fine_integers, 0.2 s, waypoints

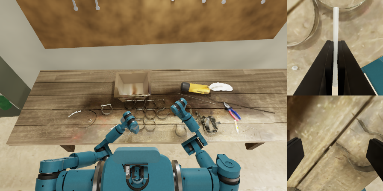R 506 -324 95, 9 -11 -99, -78 -62 -1, 72. L 419 64 63, 6 -5 -100, -59 -81 0, 4. Camera -106 -16 1303, 57 -1 -82, -1 -100 1
50591,-32366,9504,27739,-13347,2004,7192,41943,6389,6272,29599,-9657,1159,383

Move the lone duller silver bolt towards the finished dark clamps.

50593,-32366,9508,27716,-13372,1998,7132,40507,1287,6270,29524,-10058,1239,0
